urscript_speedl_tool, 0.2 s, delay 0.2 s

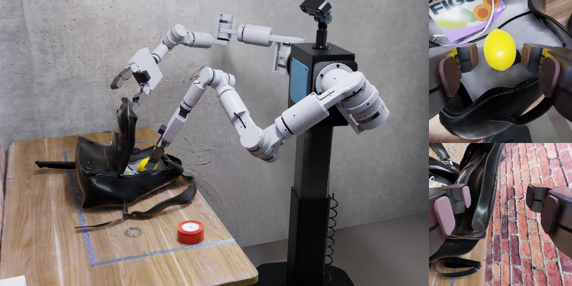R -367 530 1974, -33 33 -88, -44 -88 -17, 101. L -260 788 1936, -52 84 16, 12 -12 99, 84. Base. Head 14 42. Camera 887, 0 34 94, 100 0 0

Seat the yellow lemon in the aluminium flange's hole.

speedl(in_tool([0.000, 0.000, 0.000, 0.00, 0.00, 0.00]), a=5) # right
rq_move(0) # right
speedl(in_tool([-0.004, -0.001, 0.011, 0.00, 0.00, 0.00]), a=5) # left
rq_move(45) # left
set_base([0.000, 0.000, 0.00])
set_head([0.00, 0.00])
